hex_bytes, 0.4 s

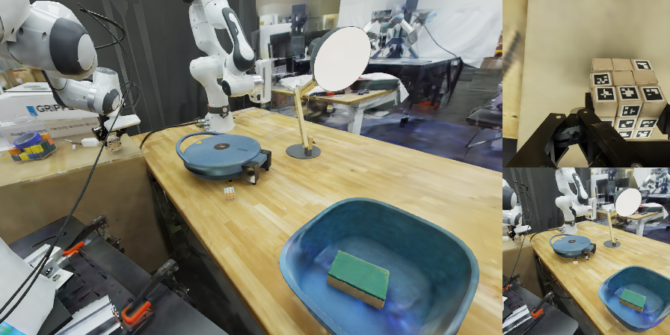R -673 353 964, -39 89 23, -56 -3 -83, 57. Camera 423, -3 48 88, 100 6 0

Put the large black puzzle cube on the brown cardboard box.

80E7FD8167FF8057FD77D
